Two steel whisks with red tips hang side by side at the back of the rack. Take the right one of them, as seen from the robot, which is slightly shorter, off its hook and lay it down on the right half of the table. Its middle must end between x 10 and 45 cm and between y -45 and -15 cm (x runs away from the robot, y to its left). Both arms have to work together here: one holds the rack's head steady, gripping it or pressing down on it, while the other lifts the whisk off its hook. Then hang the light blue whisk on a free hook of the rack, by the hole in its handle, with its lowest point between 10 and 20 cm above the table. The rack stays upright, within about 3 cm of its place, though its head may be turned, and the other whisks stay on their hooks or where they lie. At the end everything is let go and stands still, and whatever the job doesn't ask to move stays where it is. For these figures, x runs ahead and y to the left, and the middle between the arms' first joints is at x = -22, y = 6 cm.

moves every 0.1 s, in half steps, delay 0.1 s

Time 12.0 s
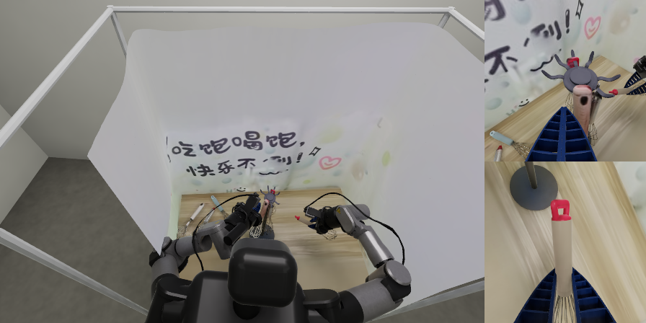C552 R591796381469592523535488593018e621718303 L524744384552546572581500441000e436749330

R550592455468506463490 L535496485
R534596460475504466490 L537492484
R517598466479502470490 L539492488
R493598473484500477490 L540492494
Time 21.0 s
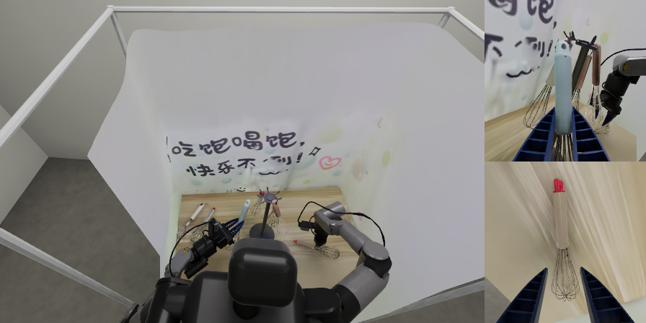C552 R604816369506600497537500593043e613717315 L506762372582490557551468420019e416763275

L513454487526528501490
L511468509520520498490
L507482511512510499490e517510529
L503492506
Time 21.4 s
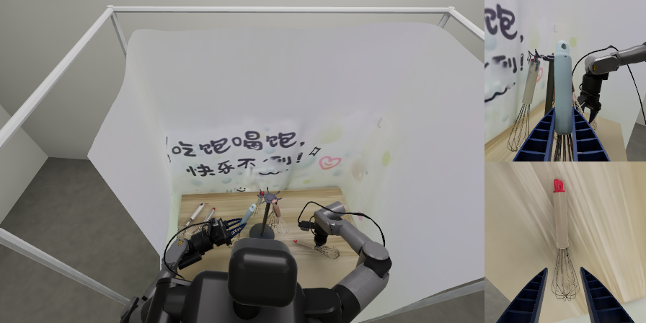C552 R604816369506600497537500593043e613717315 L508754368591483538536483408019e416763281

hold
hold
hold
L507496507497500506490
L515492513493502513490
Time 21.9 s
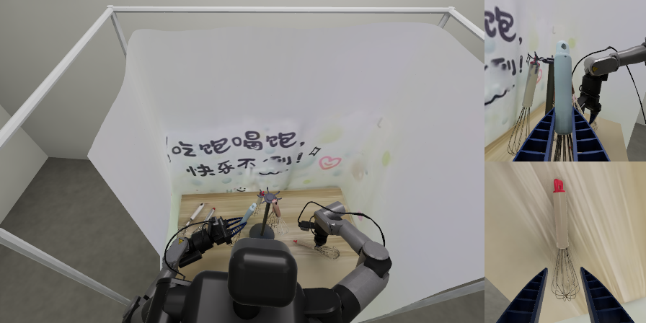C552 R604816369506600497537500593043e613717315 L509753369591483538536483408019e417763282

L521492512499502508490
L523498510
L519508512
L517510512
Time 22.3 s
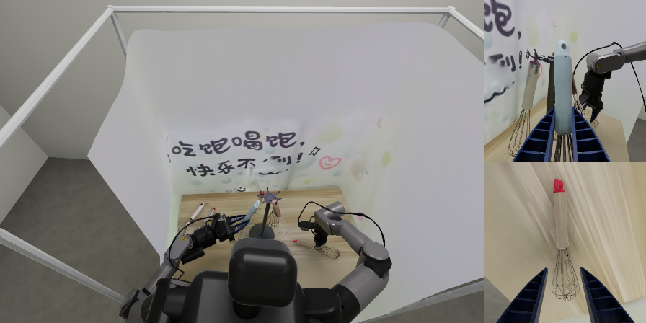C552 R604816369506600497537500593043e613717315 L512753372592488538536483408019e415761287

L515512511
L513512507
L511514507502500498490
L513516507504500496490
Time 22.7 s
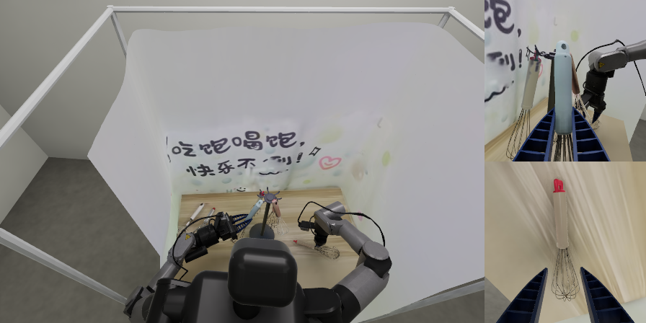C552 R604816369506600497537500593043e613717315 L515755374592488538536484408019e418763289

L513516511505500491490
L513514513507500487490
L516516517511500485490
L520516518512500483490
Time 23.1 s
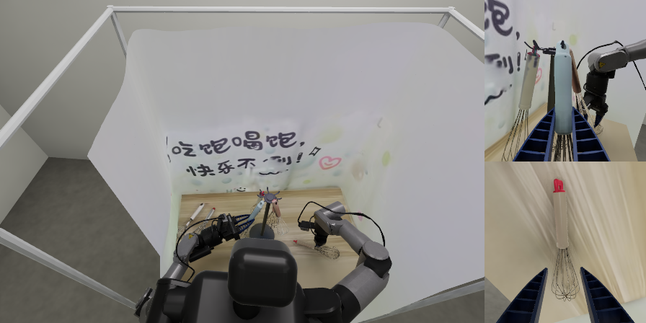C552 R604816369506600497537500593043e613717315 L518759375591480537534486407019e427767290

L518514518512500481490
L518510518512500481490
L509506513505498489490
L503500506e501498508
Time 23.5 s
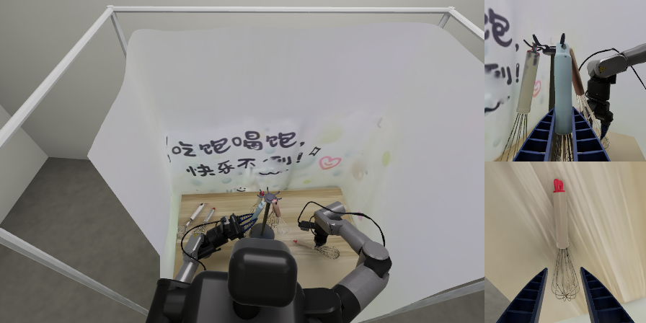C552 R604816369506600497537500593043e613717315 L521762378588466534533491406019e439770293

Le490498505
hold
hold
hold
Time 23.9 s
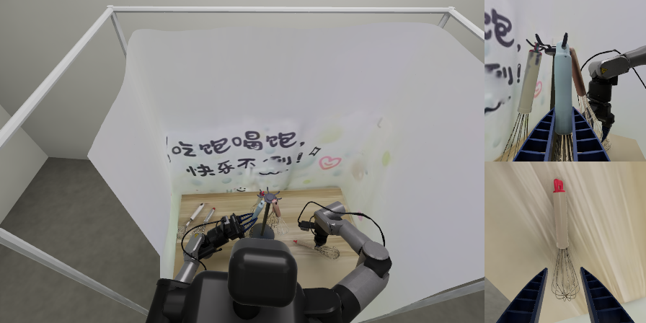C552 R604816369506600497537500593043e613717315 L521762379587466535533490406019e439770294

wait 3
L500498500502500500524
L500500500502500500524
L500502500500500498519
hold
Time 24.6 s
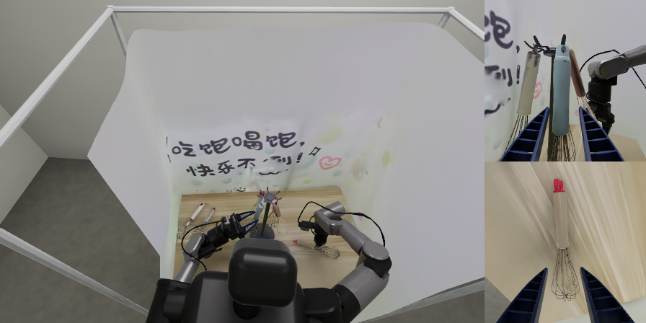C552 R604816369506600497537500593043e613717315 L521762379587465534533491406041e439770294

hold
hold
hold
hold
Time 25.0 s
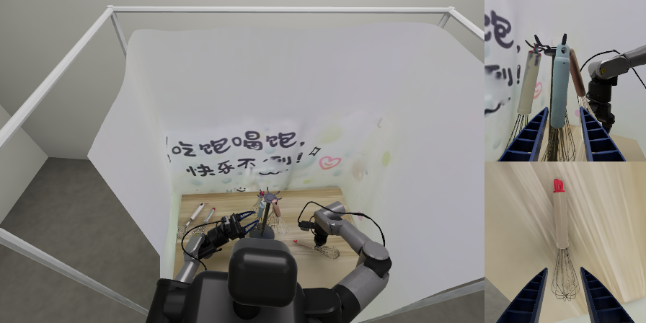C552 R604816369506600497537500593043e613717315 L521762379587465534533491406042e439770294

hold
L481500494
L462500486
L452502483
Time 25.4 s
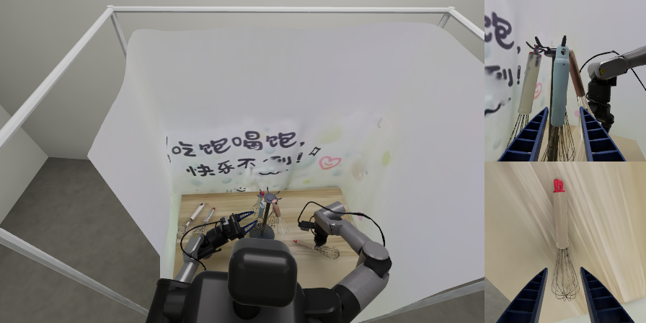C552 R604816369506600497537500593043e613717315 L519762378587464534533490406042e438770293

L454500482e458492482
L473500489e469494491
L493504493
hold
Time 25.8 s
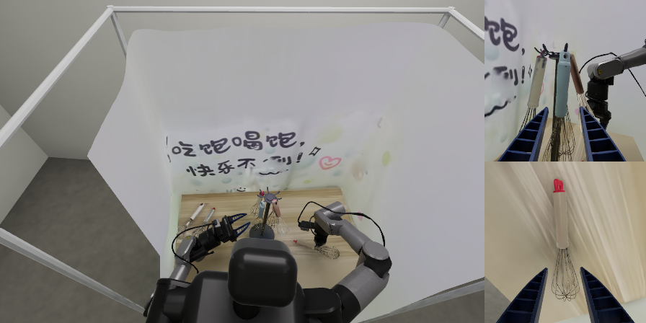C552 R604816369506600497537500593043e613717315 L512762375587464535534490406042e433769290

hold
hold
hold
hold
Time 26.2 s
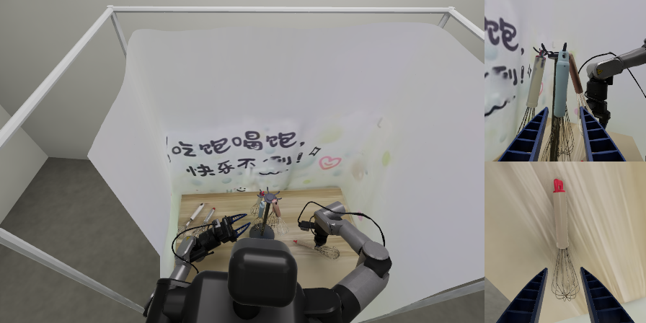C552 R604816369506600497537500593043e613717315 L512762375587464534533490406042e432769290

hold
hold
hold
hold
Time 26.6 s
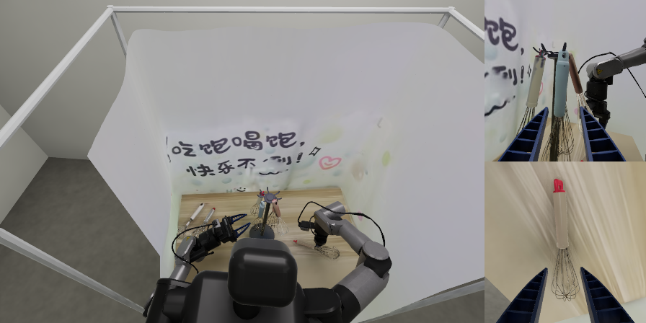C552 R604816369506600497537500593043e613717315 L512762375587465534533490406042e432769290

hold
hold
hold
hold
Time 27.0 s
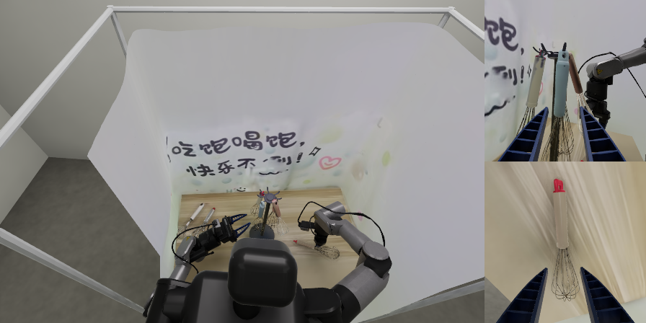C552 R604816369506600497537500593043e613717315 L512762375587465534533490406042e432769290

done
